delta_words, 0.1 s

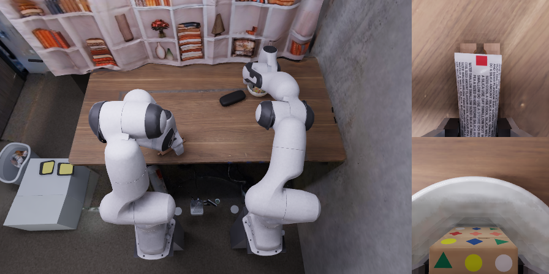R 322 1188 960, 0 100 -1, 100 0 3, 56. L -177 1211 588, 1 100 -1, 59 -1 -81, 30. Camera 1239, 0 89 46, 100 -1 0

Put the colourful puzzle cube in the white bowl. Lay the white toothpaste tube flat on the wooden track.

R down 1 away 3 tipaway 0 close 5 L right 1 near 2 tipaway 1 close 4
